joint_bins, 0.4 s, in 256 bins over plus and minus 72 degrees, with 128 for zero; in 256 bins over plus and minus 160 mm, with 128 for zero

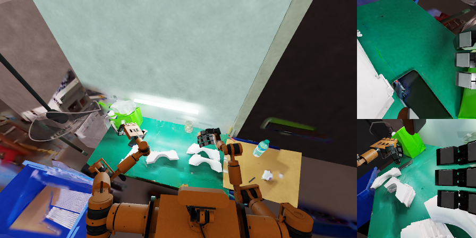R joints 137 -101 -99 -77 -10 80 83, 605 -52 219, -16 99 -3, 9 4 100, 49, tips -132 -51 134, -148 -106 132, -126 -135 130, -103 -161 117. L joints -130 -62 -38 82 39 -78 120, 620 509 77, -35 16 -92, 10 99 14, 90, tips -131 49 137, -182 150 122, -157 179 122, -131 204 110. Camera -74 73 1258, 63 4 -78, 8 -100 1

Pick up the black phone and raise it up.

128 128 128 128 128 128 128 109 128 128 128 128 128 128 128 128 128 128 128 128 129 128 129 127 129 129 126 175 128 128 128 133 124 130 133 124 130 132 124 130
